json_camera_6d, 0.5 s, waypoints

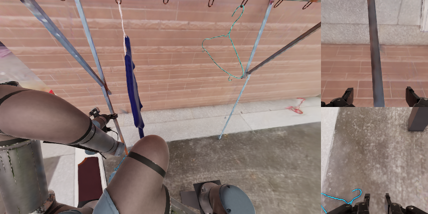R -185 537 818, 17 50 85, 17 83 -52, 27. L -415 64 843, -16 -18 97, -99 10 -14, 88. Camera 1356, 5 -64 -77
{"right": {"position": [-0.185, 0.537, 0.818], "rotation": [0.969, -0.238, -0.057, 0.174, 0.834, -0.524], "gripper": 0.027}, "left": {"position": [-0.415, 0.064, 0.843], "rotation": [0.070, 0.979, 0.189, -0.985, 0.098, -0.142], "gripper": 0.088}}

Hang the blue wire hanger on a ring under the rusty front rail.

{"right": {"position": [-0.214, 0.563, 0.847], "rotation": [0.959, -0.282, -0.022, 0.231, 0.826, -0.515], "gripper": 0.017}, "left": {"position": [-0.414, 0.064, 0.843], "rotation": [0.071, 0.979, 0.190, -0.985, 0.098, -0.141], "gripper": 0.088}}
